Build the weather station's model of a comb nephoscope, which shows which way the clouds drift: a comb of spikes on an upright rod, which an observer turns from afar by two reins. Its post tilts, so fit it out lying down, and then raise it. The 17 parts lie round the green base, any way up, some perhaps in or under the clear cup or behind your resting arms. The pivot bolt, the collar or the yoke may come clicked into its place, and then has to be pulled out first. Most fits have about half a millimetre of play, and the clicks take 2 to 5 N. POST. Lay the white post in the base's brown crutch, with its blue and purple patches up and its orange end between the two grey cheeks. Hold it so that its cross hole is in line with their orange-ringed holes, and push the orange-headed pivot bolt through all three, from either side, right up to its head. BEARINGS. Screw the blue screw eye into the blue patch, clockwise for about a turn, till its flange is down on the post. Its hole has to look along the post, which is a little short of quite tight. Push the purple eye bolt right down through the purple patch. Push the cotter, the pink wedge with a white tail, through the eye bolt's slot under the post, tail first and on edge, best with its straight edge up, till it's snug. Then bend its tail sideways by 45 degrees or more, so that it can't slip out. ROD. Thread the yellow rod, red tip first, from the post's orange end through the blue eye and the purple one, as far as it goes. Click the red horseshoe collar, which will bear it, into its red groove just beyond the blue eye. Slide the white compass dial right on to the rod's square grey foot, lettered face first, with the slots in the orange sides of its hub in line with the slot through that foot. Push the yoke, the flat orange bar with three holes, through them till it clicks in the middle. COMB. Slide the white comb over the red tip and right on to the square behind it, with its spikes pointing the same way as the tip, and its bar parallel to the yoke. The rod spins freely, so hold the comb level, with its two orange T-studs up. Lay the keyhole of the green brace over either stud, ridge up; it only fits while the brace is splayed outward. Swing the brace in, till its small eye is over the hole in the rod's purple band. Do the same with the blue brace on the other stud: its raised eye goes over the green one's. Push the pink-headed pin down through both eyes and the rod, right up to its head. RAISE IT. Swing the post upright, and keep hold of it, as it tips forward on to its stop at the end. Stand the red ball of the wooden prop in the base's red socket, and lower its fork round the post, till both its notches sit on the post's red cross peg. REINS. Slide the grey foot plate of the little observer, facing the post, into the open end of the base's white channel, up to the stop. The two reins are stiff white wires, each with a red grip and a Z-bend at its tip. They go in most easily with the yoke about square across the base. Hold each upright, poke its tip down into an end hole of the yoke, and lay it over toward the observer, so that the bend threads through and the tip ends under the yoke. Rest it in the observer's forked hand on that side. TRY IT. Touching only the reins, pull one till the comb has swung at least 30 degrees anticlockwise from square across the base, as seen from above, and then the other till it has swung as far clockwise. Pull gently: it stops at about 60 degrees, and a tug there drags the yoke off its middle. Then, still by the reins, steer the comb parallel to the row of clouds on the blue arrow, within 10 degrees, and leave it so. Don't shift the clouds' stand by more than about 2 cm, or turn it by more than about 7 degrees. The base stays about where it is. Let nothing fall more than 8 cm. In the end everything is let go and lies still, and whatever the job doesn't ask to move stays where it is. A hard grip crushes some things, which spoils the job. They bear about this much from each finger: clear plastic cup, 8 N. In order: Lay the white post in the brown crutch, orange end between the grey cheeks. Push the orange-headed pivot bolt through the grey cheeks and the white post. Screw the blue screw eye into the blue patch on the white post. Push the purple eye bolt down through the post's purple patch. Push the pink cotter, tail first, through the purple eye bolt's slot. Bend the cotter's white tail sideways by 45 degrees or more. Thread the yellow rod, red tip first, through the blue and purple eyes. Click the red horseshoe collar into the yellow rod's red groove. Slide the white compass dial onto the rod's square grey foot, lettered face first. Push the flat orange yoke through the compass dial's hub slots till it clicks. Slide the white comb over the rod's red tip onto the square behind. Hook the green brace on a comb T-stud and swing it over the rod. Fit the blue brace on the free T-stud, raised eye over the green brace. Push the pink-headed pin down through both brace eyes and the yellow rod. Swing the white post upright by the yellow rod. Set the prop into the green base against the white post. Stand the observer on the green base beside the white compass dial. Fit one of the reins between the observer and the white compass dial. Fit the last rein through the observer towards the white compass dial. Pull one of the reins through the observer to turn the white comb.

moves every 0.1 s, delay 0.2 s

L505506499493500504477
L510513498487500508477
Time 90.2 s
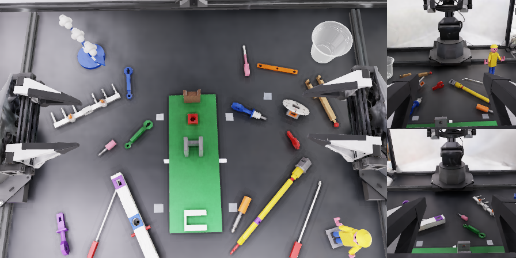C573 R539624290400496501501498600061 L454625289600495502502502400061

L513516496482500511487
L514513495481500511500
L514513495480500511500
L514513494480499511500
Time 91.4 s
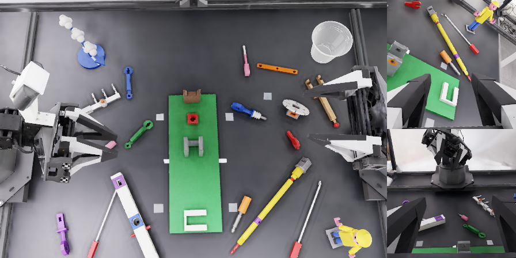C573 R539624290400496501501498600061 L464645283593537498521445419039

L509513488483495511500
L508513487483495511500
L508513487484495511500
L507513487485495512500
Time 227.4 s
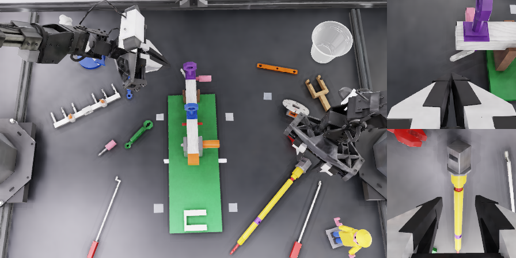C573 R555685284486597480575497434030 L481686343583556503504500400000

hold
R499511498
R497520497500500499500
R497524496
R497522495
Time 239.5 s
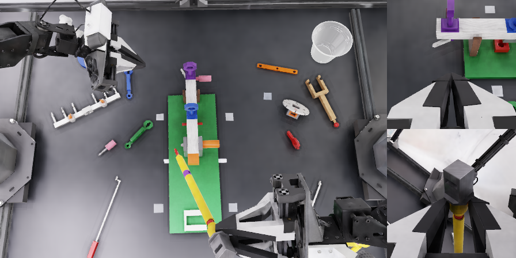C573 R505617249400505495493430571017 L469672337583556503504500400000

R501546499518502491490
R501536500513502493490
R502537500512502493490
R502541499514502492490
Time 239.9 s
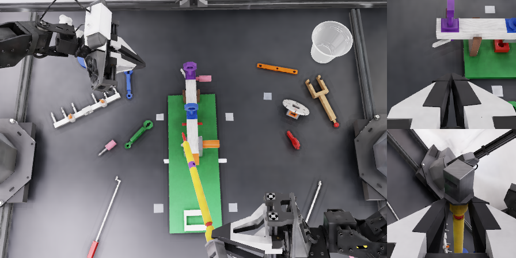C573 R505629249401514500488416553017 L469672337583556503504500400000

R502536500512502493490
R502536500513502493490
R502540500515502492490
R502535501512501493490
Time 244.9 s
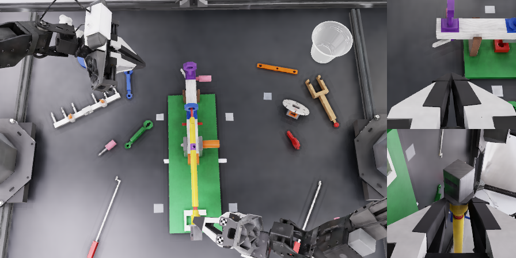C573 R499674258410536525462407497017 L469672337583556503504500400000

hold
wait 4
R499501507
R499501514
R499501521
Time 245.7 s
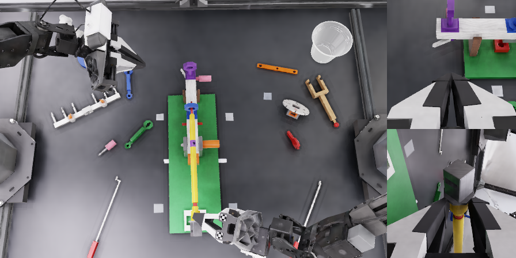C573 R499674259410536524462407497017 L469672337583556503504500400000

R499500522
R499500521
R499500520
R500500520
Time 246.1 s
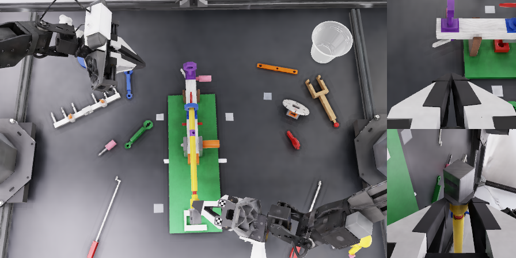C573 R499674266410536524462407497017 L469672337583556503504500400000

R500501521
R499500520
R499501520
R500501513
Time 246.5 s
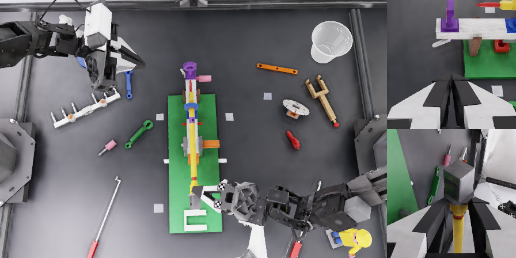C573 R499674273410536524462407497017 L469672337583556503504500400000

R500501512
R500500511
R500501512
R500501510
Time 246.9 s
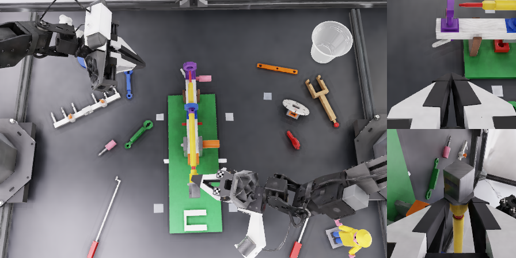C573 R498674278410536524462407497017 L469672337583556503504500400000

R500501507
R500501506
R500501508
R500501510
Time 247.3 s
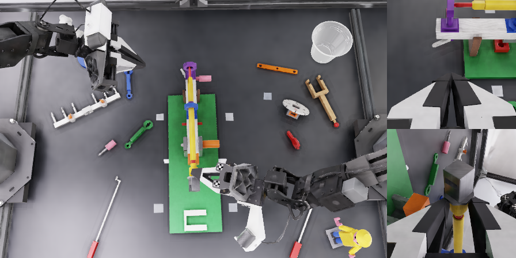C573 R498674281410536524462407497017 L469672337583556503504500400000

R500501510
R500501506
R500501502
hold
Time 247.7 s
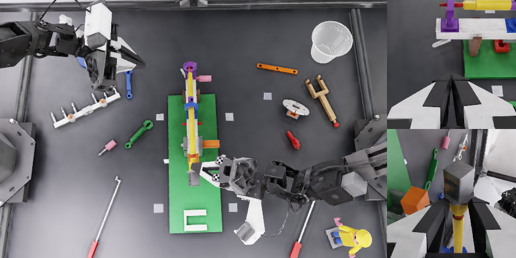C573 R498674284410536524462407497017 L469672337583556503504500400000

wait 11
R500502508
R500501514500500501490
R500500520
R500500522
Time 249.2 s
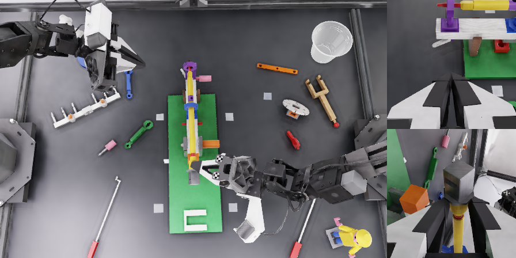C573 R498674285410536524463407497017 L469672337583556503504500400000

R500501522
R500500521
R500499521
R500499524
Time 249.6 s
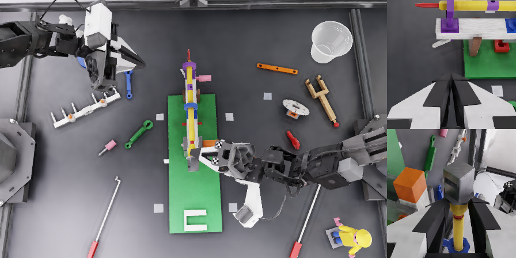C573 R498674291409535524463407497017 L469672337583556503504500400000

R500500525
R501500524
R501499524
R501500524
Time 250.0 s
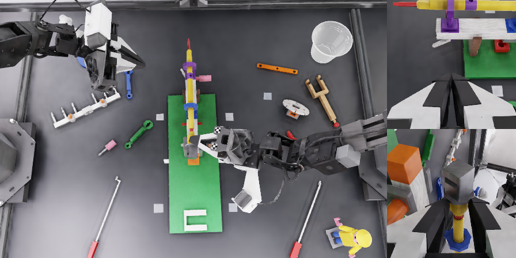C573 R497674298409535523463407497017 L469672337583556503504500400000

R501500524
R501500522501501499490
R501500516
R501500516
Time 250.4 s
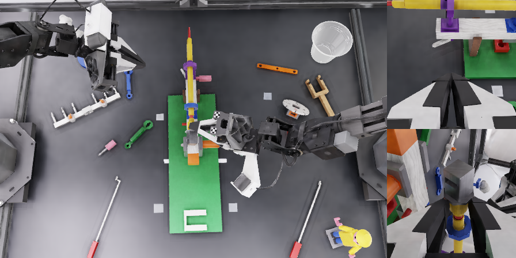C573 R497674305409535523463407497017 L469672337583556503504500400000

R501500519
R501501520
R501500520
R501501518
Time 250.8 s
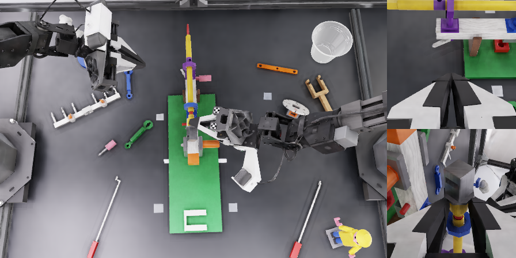C573 R497674307409535522463407496017 L469672337583556503504500400000

R501500515
R500499511499503501490
R500499508
R500500508
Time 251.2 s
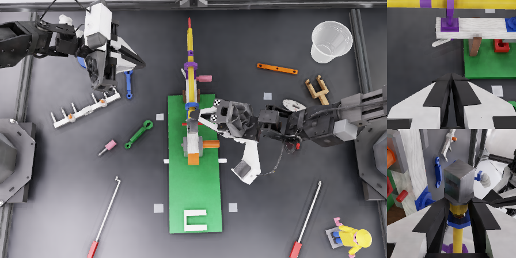C573 R498674311409535523463407496017 L469672337583556503504500400000

R499500506500501500490
R499501503
R499500502
hold
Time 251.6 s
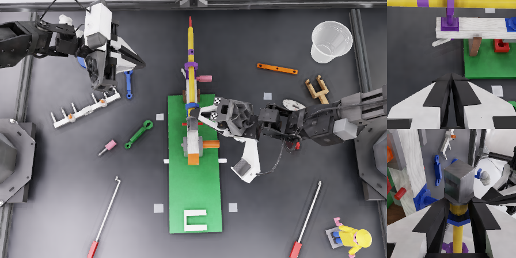C573 R498674312409535524463407496017 L469672337583556503504500400000

hold
hold
R499500502
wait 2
R499501501500500500514
hold
R499500500500500500496
R500500499500500500489
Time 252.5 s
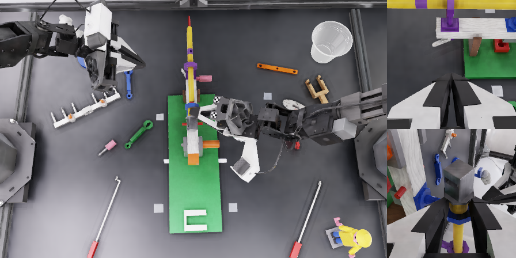C573 R498674312410535524463407497023 L469672337583556503504500400000

R500500499500500500494
hold
hold
hold
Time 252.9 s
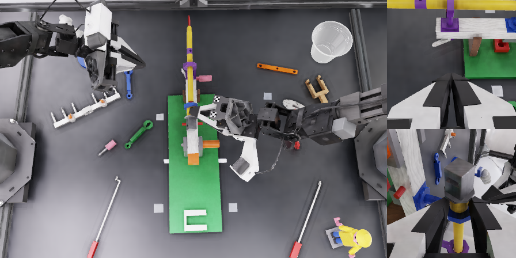C573 R497674312410535525463407497018 L469672337583556503504500400000

R501501499500500500508
R500500499500500500508
R500500500500500500505
hold
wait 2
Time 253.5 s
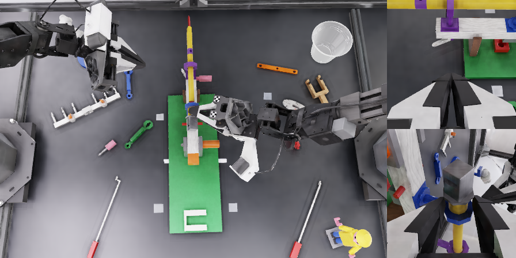C573 R497674313410535525463407497025 L469672337583556503504500400000

R507498498
R512496496
R512495496
R511492495
R510493494
R510493494
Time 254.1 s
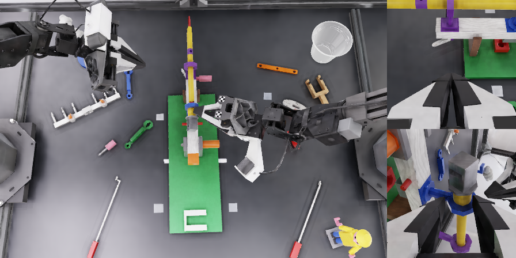C573 R500674312410536525462407497025 L469672337583556503504500400000

R509493495
R509493495
R509494494
R508496495
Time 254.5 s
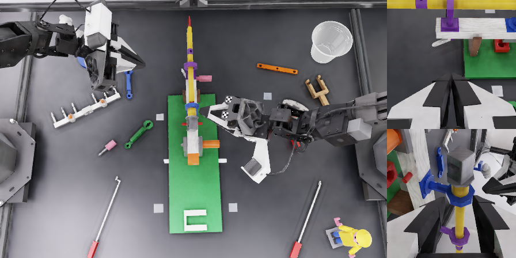C573 R503672312410535526463407497025 L469672337583556503504500400000

R505497496
R503498496
R502498497
R502499496
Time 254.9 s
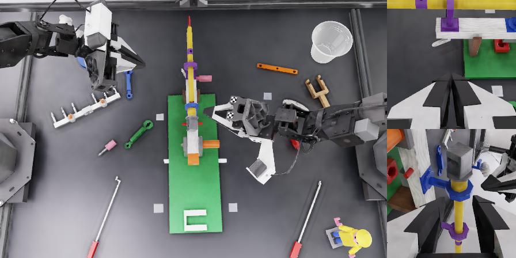C573 R505671311410535526463407497025 L469672337583556503504500400000

R502498496
R501499497
R501499498
hold
hold
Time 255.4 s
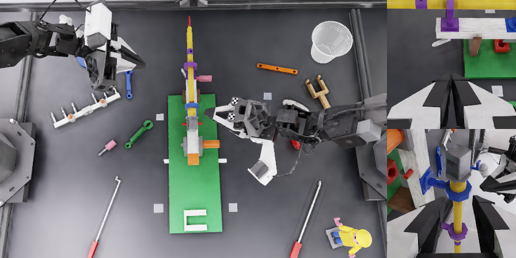C573 R505671310410535525463407497025 L469672337583556503504500400000

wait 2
R503508500501498493493
R507516499502496486493
R511521499501494482500
R512521501501494481500
R515520503502494480500
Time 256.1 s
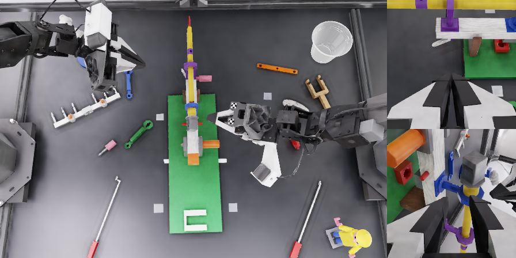C573 R507675308413544521453412494019 L469672337583556503504500400000

R515518502502494480500
R516516502501494481500
R518515502500494481500
R521513503500493481500
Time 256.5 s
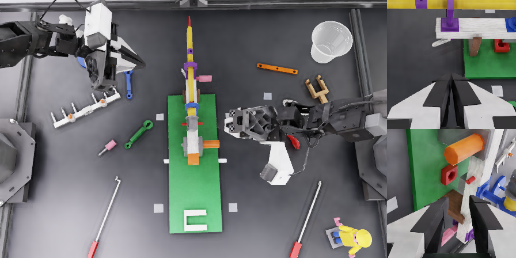C573 R514682308425565515433427486019 L469672337583556503504500400000

R523512503500493481500
R524510503501493481500
R526509503501493481500
R528507503501493480500
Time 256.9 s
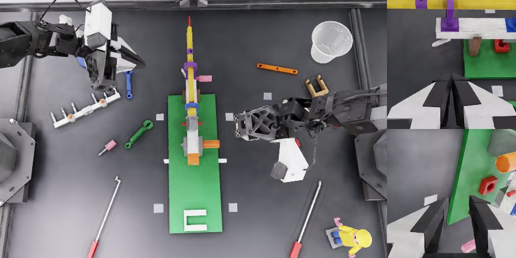C573 R523688307442581509419445478019 L469672337583556503504500400000

R529506503500493480500
R531504504499493480500
R532502504499493481500
R531500504499494482500
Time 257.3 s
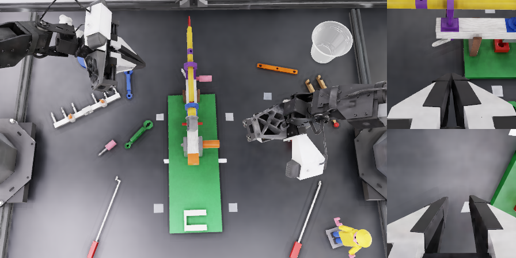C573 R533690307463593505411466469019 L469672337583556503504500400000

R528499504499494484500
R523498504499495486500
R513499504499498492500
R510498503499499494500
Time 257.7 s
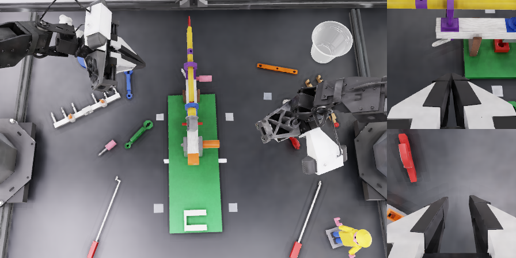C573 R544690307483599501409485461019 L469672337583556503504500400000

R509498503499498494500
R511498503499498493500
R509498504499499494500
R508498503499499495500
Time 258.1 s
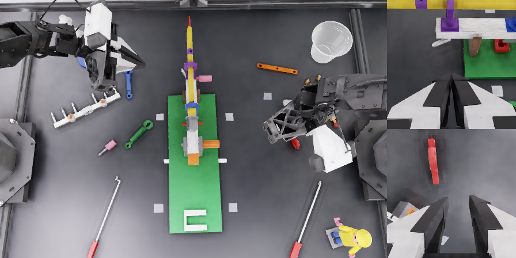C573 R549690307491600500409492458019 L469672337583556503504500400000

R507498503499499495500
R508498503499499495500
R507498503499499495500
R503499504500500497500
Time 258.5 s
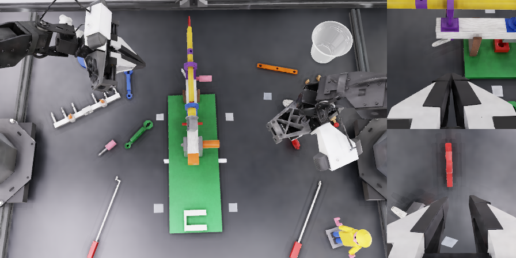C573 R552689307497600499410497456019 L469672337583556503504500400000

R500500503
R499500503
R499500503
R499500502
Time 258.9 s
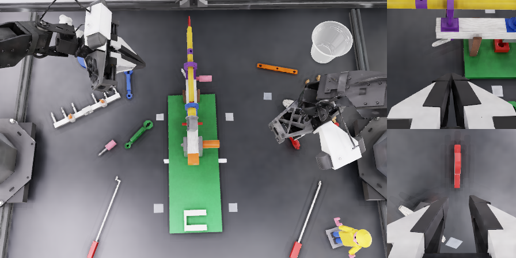C573 R553689308500600499411499455019 L469672337583556503504500400000

R500501502
hold
hold
hold
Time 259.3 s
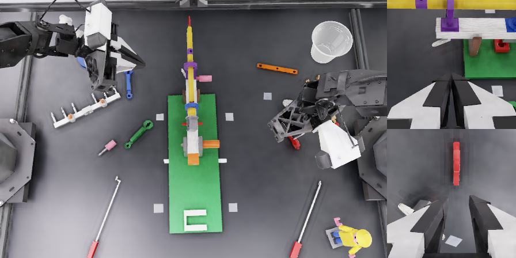C573 R553688308500600499410499456019 L469672337583556503504500400000

hold
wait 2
R500510500
R501521499
R502526498
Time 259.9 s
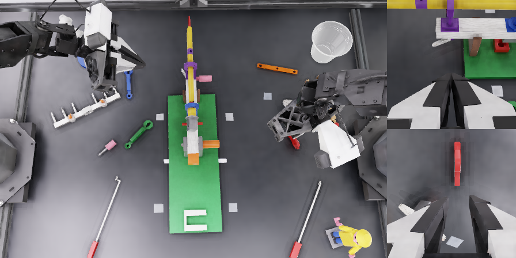C573 R553689308500600499410500456019 L469672337583556503504500400000

R504526498
R504520498
R505516497
R504512497
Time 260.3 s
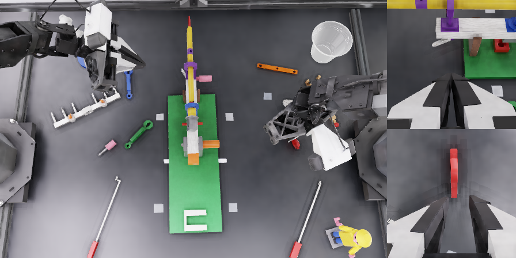C573 R552696308499600499410499456019 L469672337583556503504500400000

R505509497
R505506498
R505504498
R505503497
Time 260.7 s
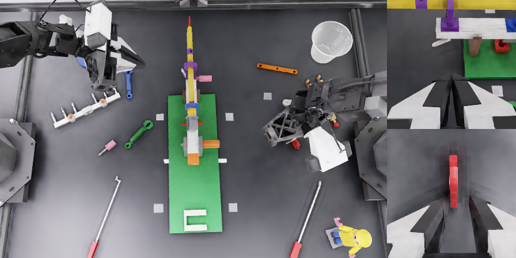C573 R552700308499600499410499456019 L469672337583556503504500400000

R506503497
R505502497499499499480
R503501498500499499480
R502501499500500499493
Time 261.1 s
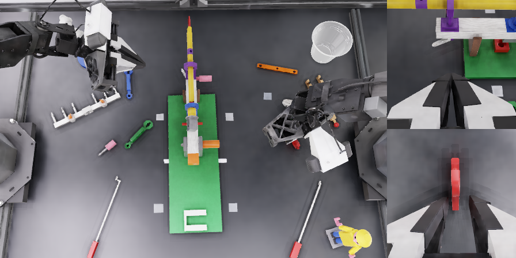C573 R553700308500600499410499456013 L469672337583556503504500400000

R502501499500500499495
R501500499500500500495
R502500500500500500495
R501494500
R501487500
R499479500
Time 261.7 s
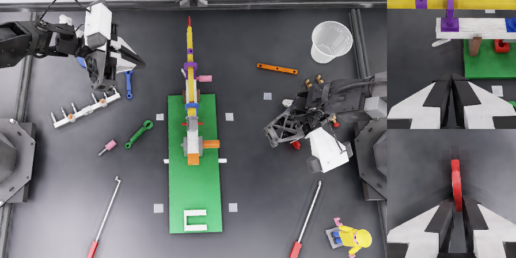C573 R553700308500600499410500456005 L469672337583556503504500400000

R497474501
R494473501
R493474502
R492482502
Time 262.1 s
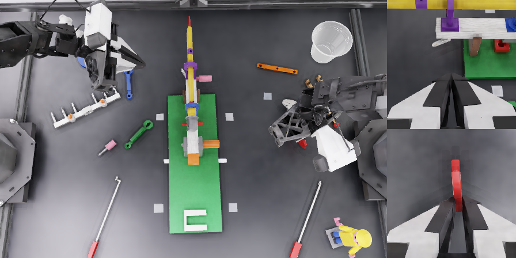C573 R555695307503600498410501456005 L469672337583556503504500400000

R493489502
R493494502
R492494502
R492494502
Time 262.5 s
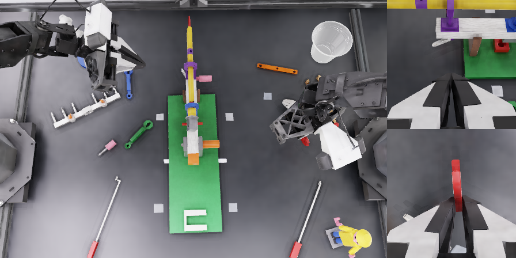C573 R555691307503600498410502456005 L469672337583556503504500400000

R492494502
R495496501
R497498501
R498499500
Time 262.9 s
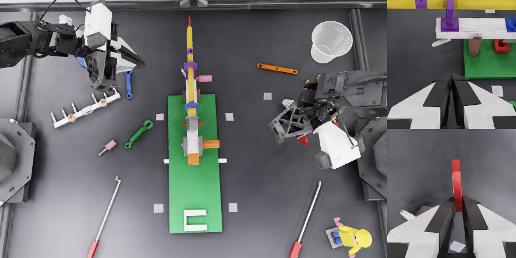C573 R554690308501600499410500456005 L469672337583556503504500400000

hold
hold
hold
hold
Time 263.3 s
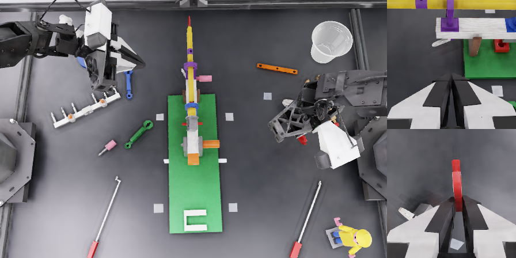C573 R553689308500600499410500456005 L469672337583556503504500400000

R489492501503495505495
R479484504506491511495
R472477505509488514495
R469475505510487516495
R467475505510486516495
R467475505510486516495
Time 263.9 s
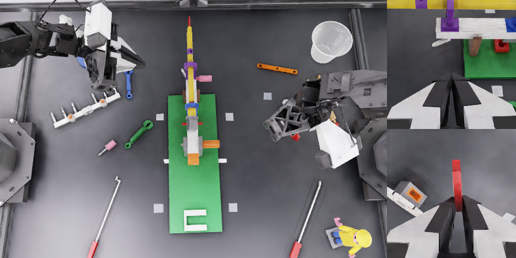C573 R546684309488599505415492448005 L469672337583556503504500400000

R467474505510486516495
R467473505510486516495
R467473505510486516495
R466473506510487517495
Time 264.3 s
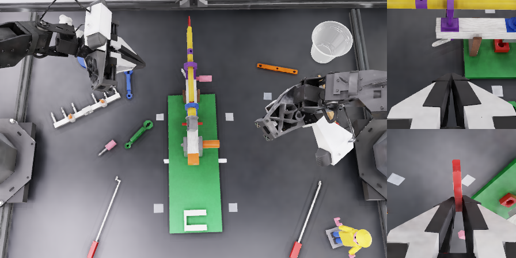C573 R535675311468594512427484434005 L469672337583556503504500400000

R465473508511488517495
R465474511512488517495
R463477515514490517495
R463481518514491516495
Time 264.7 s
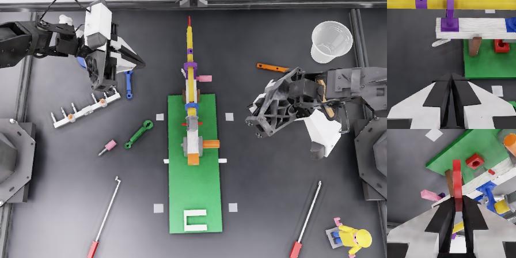C573 R523667313447584516443479421005 L469672337583556503504500400000

R475489515510495510495
R475491516510495510495
R469490517512493513495
R464488518513491515495
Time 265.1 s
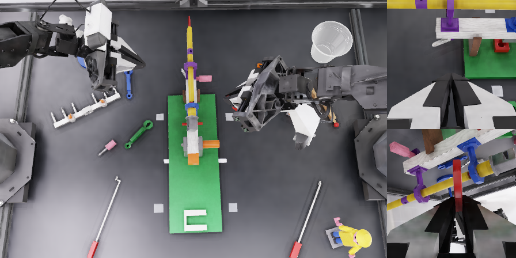C573 R512661316433571520455482413005 L469672337583556503504500400000

R464488515513489516495
R466489511512488516495
R467490507511488516495
R470492502510486515495
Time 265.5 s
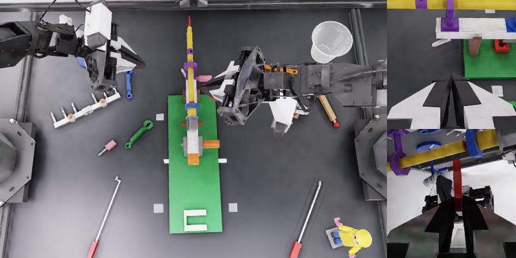C573 R500657320419555520469488406005 L469672337583556503504500400000

R473492498509485514495
R483494499506490510495
R487496497505490509495
R488497495504489509495
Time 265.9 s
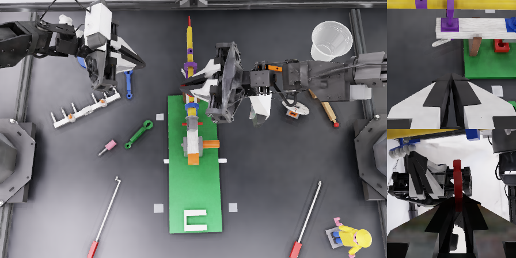C573 R490655319409539510487494401005 L469672337583556503504500400000

R489497496504489509495
R493496499502494506495
R498500501502497504495
R501503502501498503495
